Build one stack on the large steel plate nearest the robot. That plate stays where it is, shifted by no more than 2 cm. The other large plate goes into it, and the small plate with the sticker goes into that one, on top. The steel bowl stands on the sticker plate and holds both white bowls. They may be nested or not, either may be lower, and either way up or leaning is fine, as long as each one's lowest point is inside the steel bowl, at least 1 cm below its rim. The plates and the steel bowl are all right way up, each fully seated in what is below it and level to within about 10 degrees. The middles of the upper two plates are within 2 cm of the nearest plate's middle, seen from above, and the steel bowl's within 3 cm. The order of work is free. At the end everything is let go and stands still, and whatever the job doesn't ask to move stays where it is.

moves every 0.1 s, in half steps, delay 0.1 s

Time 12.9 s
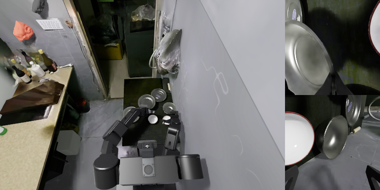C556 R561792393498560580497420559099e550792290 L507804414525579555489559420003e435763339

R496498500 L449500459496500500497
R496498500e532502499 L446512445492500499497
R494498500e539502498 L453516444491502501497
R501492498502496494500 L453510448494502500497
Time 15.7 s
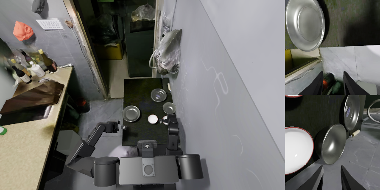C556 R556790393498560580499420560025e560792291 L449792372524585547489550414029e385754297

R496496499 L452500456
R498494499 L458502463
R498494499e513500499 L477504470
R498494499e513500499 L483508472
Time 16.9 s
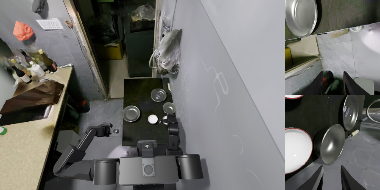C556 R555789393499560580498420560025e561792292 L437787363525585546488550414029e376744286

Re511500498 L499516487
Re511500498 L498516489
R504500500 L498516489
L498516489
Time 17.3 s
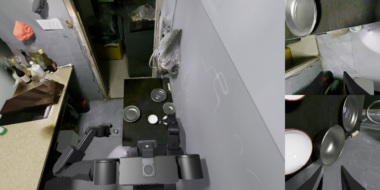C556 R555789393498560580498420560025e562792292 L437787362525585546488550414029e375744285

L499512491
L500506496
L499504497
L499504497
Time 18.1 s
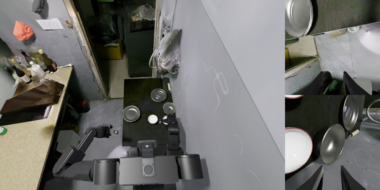C556 R555789393499560580498420560025e562792292 L437788361525586545488549413029e375744284

hold
R495502507e501500503
R485508522501498503500e501498515
R472516547e502494535
R461528571497498503500e501488560
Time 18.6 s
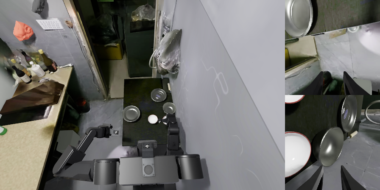C556 R553790394498559581499419559025e562791293 L437788361525586545488548413029e375744284

R452526593495496507500e501482582
R451530601493500506500e502476592
R454536600490504505500e503470593
R454542594487506506500e502464592
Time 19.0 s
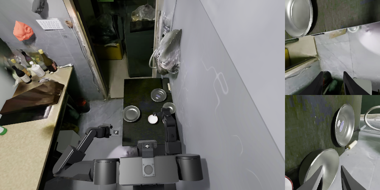C556 R543794411494560580504420560025e562788306 L437788361525586545488548413029e375744284

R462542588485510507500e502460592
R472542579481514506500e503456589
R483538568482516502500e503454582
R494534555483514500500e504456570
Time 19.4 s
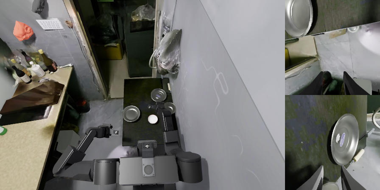C556 R534800427497566575515426566025e562781322 L437788361525586545488548413029e375744284

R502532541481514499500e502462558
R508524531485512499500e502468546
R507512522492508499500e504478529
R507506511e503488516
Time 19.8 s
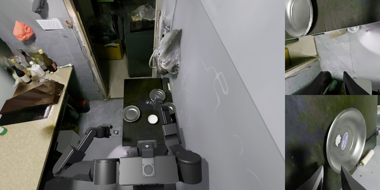C556 R533805434502573568522433571025e561775332 L437788361525586545488548413029e375744284

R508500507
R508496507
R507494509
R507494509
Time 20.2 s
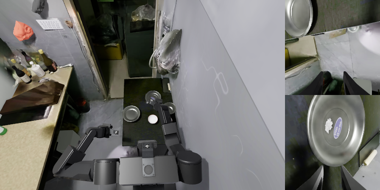C556 R533806434503574567523434572025e562774333 L437788361525586545488548413029e375744284

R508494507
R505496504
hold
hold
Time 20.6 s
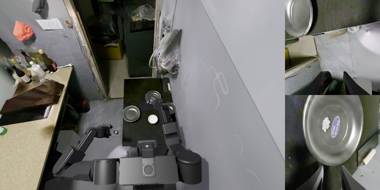C556 R533805435503574567523434572025e562774334 L437788361525586545488548413029e375744284

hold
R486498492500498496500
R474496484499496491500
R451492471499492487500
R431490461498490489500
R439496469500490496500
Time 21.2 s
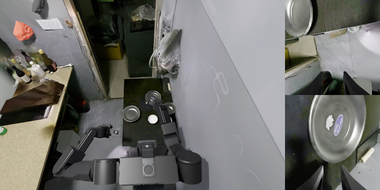C556 R531804432509575566516434573025e560774334 L437788361525586545488548413029e375744284

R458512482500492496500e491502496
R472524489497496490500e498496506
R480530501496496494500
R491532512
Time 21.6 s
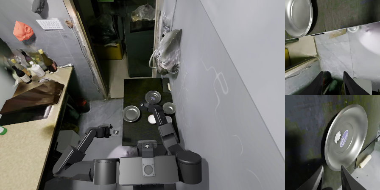C556 R522806429510574566509433574025e557774334 L437788361525586545488548413029e375744284

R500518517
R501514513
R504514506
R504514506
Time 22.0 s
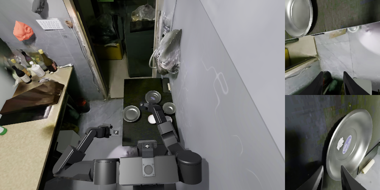C556 R521809432508575566509434574025e557772337 L437788361525586545488548413029e375744284

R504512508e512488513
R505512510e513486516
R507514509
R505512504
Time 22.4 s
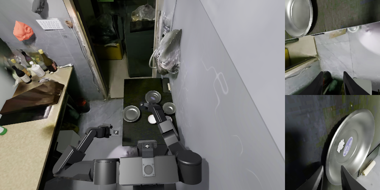C556 R522811434509575566509434574025e558770339 L437788361525586545488548413029e375744284

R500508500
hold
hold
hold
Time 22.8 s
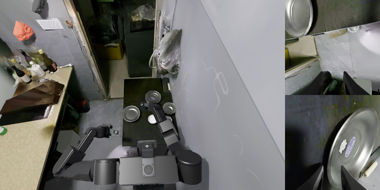C556 R522812434509575565509434575025e558769339 L437788361525586545488548413029e375744284

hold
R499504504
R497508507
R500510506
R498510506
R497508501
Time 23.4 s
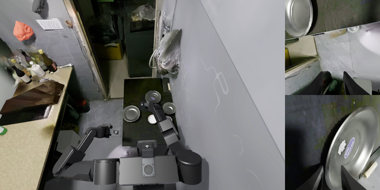C556 R523813436509575566509434574025e558768340 L437788361525586545488548413029e375744284

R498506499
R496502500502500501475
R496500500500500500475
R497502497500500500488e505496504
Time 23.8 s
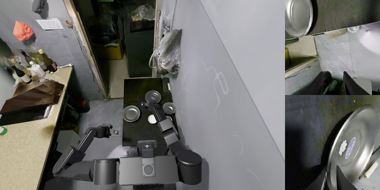C556 R523814437510575566509434574007e558768341 L437788361525586545488548413029e375744284

R494500498
hold
R506496502
R506490502
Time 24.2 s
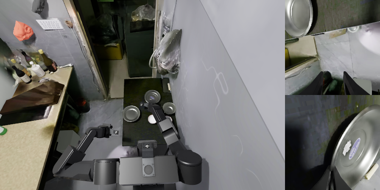C556 R521815436509575566508434575003e558768341 L437788361525586545488548413029e375744284

R504482501
R500460500
R494440500
R493438502504500506497
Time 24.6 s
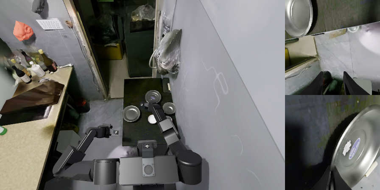C556 R523812435511576564507435576003e559768341 L437788361525586545488548413029e375744284

R495446502504500506497
R497468501
R499482504
R499492502
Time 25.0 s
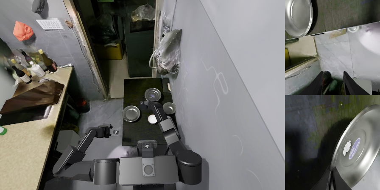C556 R522804435510575565507434575003e559768341 L437788361525586545488548413029e375744284

R499494502
R497496501
R497494501
R499494502
R499496502
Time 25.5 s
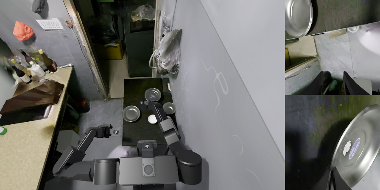C556 R522804435510575565508434575003e560768341 L437788361525586545488548413030e375744284

hold
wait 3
R485496484498494499497
R468496467497490501497
R453496450497484501497
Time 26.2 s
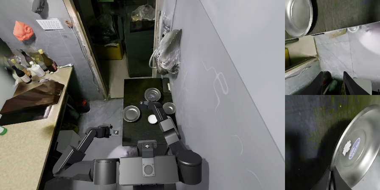C556 R521802434508575566507434575003e560768340 L437788361525586545488548413030e375744284

R442510433494480500497
R441514435496482500497
R434506437496480500497
R427502434496478500497e491516479
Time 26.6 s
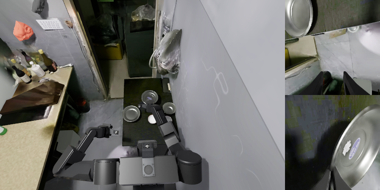C556 R515801425502577564499436577003e559772336 L437788361525586545488548413030e375744284

R427500434496478500497e490516481
R435506433495478496497
R436508431494480500497
R424506429493478502497
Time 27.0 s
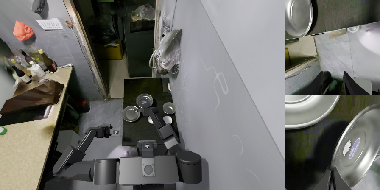C556 R504800415495578562489438578003e558774333 L437788361525586545488548413030e375744284

R424504429494478500497
R428504430494478500497
R428504430494478500497e483508489
R430514431494480500497e486506492
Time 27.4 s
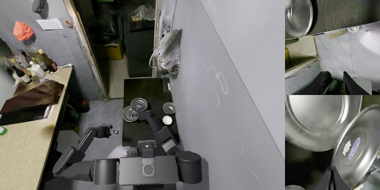C556 R493799403487581557478441578003e554776330 L437788361525586545488548413030e375744284

R437522434495478496497
R446526439493482497497
R454536451494488500497
R466546466496492500497e504500500
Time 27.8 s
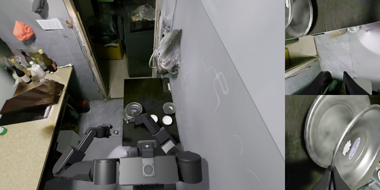C556 R483801395482582554469443576003e552777330 L437788361525586545488548413030e375744284

R486542475495494496514e508500501
R503536482494496493509
R507520494498500495506
R503518493
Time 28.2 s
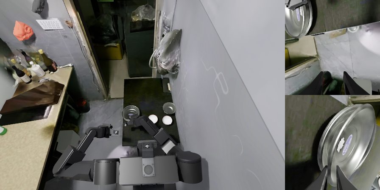C556 R479804391479582552467443576012e552777330 L437788361525586545488548413030e375744284

R505518493
R504516495
R506498485
R508478478
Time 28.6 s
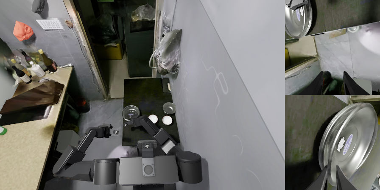C556 R480805391481583552466444576012e552777329 L437788361525586545488548413030e375744284

R500448472498500506516
R495422474499500508516
R483422483502500511510e485496505
R479434488502498511500e496490516
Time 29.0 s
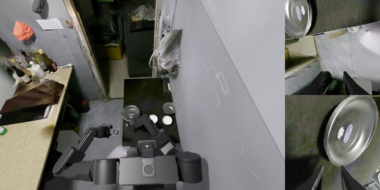C556 R483796387482584551466447577026e550779327 L437788361525586545488548413030e375744284

R502470501503496497500
R497482503
R497490501
R494492500
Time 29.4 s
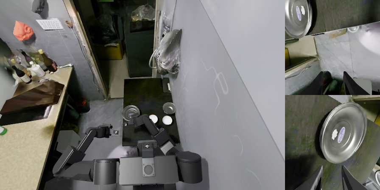C556 R482792386482584551466446577027e550778328 L437788361525586545488548413030e375744284

R494490500
R494490500
R497492501
R497492501
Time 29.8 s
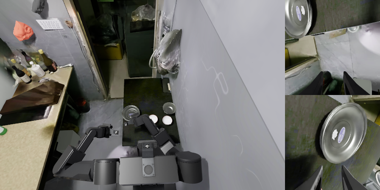C556 R482791386481584551466446577027e550778328 L437788361525586545488548413030e375744284

R496494500
R497496501
hold
hold
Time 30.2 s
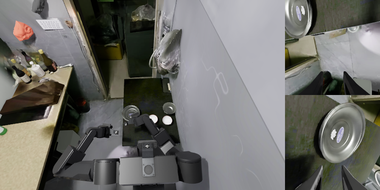C556 R482791386481584551466445577027e550778328 L437788361525586545488548413030e375744284

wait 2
R503500503500506504500e501502496
R519498518498518512500e508506490
R545502534492536521500e513514482
R574508547487554529500e522520470
R602520551483566534500e528526459
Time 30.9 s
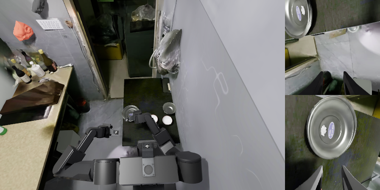C556 R486787392479582553488444582027e551779327 L437788361525586545488548413030e375744284

R633532554482576536500e535528451
R658536551482582536500e536528449
R668540537482582536500e535526447
R671544524483580534500e530524447
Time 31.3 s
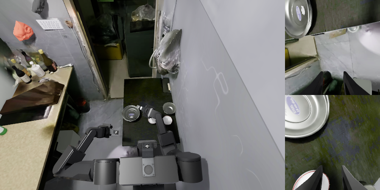C556 R510789404484582555549458577027e555783320 L437788361525586545488548413030e375744284

R665546509485572529500e527520450
R647544495487562523500e523518455
R618538489490548515500e520514465
R576528486493528508500e515508476
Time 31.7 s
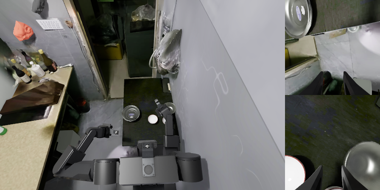C556 R539795408492584554586479546027e559786312 L437788361525586545488548413030e375744284

R535518487496510500500e510504485
R514514490
R510514491
R510514491
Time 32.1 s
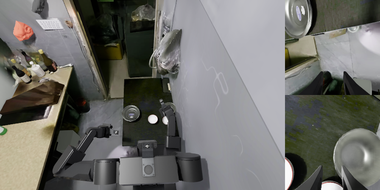C556 R545796407494585553590482539027e560787310 L437788361525586545488548413030e375744284

R510514491
R510514491
R509512493
R506506496
R503504497
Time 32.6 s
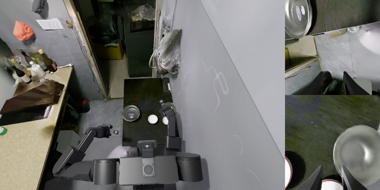C556 R546798406495585552590482539027e560787310 L437788361525586545488548413030e375744284

R503502499
hold
hold
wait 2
R500512513500502500515
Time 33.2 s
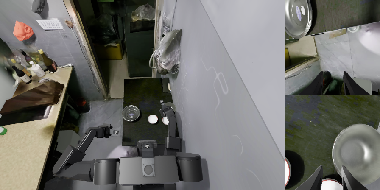C556 R546798406495585552590482539027e560787309 L437788361525586545488548413030e375744284

R500524523500502500515
R498540527497500501509
R501546530
R501538526e522490521
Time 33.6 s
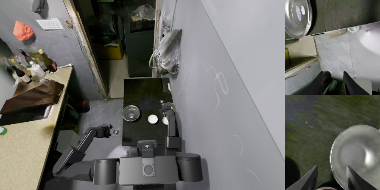C556 R547803409496585553591481537042e561787310 L437788361525586545488548413030e375744284

R497534518e522492515
R496522511
R491512507
R488502508499498502460
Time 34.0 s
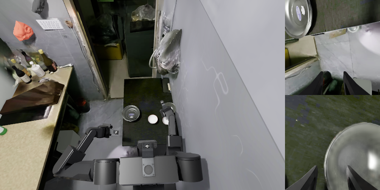C556 R549809412497585552591481536042e564786311 L437788361525586545488548413030e375744284

R489498507499498502460
R491496507499498502473
R495496507499500502492
R499496508
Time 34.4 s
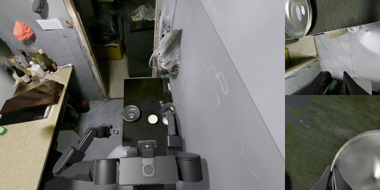C556 R547810412496585552590480538004e564786312 L437788361525586545488548413030e375744284

R499496508
R500496506
R493488506
R488480504
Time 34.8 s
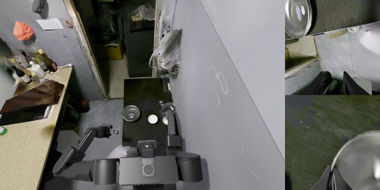C556 R547809412496586552590481538004e564786312 L437788361525586545488548413030e375744284

R484452503
R482430502
R483416511509500504497e501492520
R482424513509500504497e505490521
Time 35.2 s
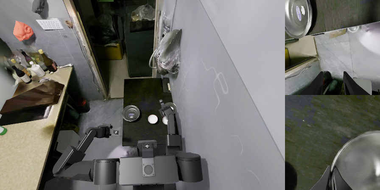C556 R547804411497587549591482537004e563785313 L437788361525586545488548413030e375744284

R488454508506496500497
R492478505506496500497
R495490502
R494490500
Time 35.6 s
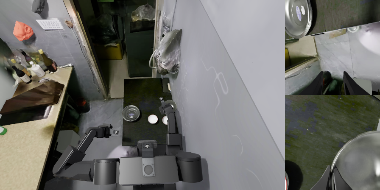C556 R546797412496586551592483536004e564784316 L437788361525586545488548413030e375744284

R494490500
R494492500
R496496500
R496498499
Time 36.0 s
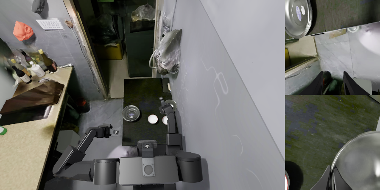C556 R545796412496586552591482537004e564784316 L437788361525586545488548413030e375744284

hold
hold
hold
hold
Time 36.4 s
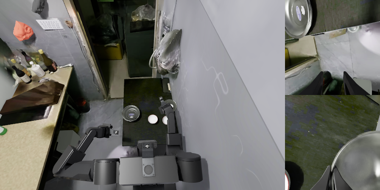C556 R545796412496585552591482537004e564784316 L437788361525586545488548413030e375744284

R476500495496494500497
R453498489494488500497
R430496488495484502497
R411492488494480504497
R412488488497482503497
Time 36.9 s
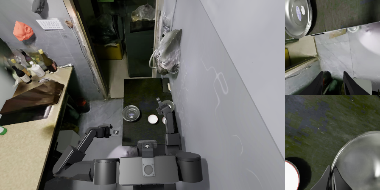C556 R538797409494588547588482544004e562784316 L437788361525586545488548413030e375744284

R418488491497482503497e487492518
R419490489495482502497e492490522
R421490489496480499497
R452494497497490501497
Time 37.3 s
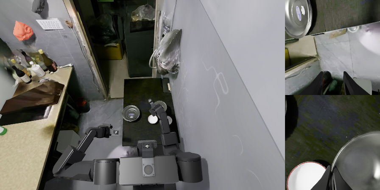C556 R523795406488589544581483556004e558783319 L437788361525586545488548413030e375744284

R441496493495488502497
R428500488493484502497e491488524
R411496488494480504497e489484530
R447498493496486499497
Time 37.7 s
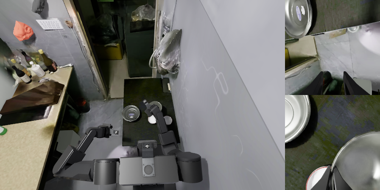C556 R511794404484590540576485564004e556782321 L437788361525586545488548413030e375744284

R452500492496490500497
R434500488496486500497
R409496485495480502497e483478534
R437496491497486501497e502478535
